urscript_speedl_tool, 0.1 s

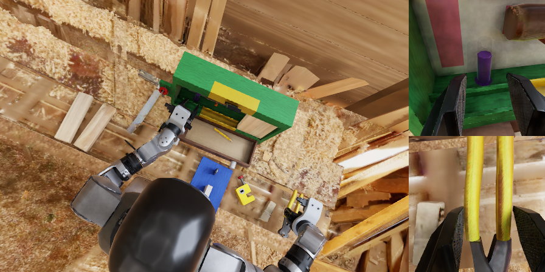R 440 809 -66, 19 93 31, 87 -1 -49, 42. L 85 754 292, 51 17 84, 85 0 -52, 35. Camera 857, 16 96 23, 99 -16 0

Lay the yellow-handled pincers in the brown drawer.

speedl(in_tool([0.054, -0.136, -0.008, 0.27, 0.03, -0.53]), a=5) # right
rq_move(255) # right
speedl(in_tool([0.000, 0.000, 0.000, 0.00, 0.00, 0.00]), a=5) # left
rq_move(149) # left
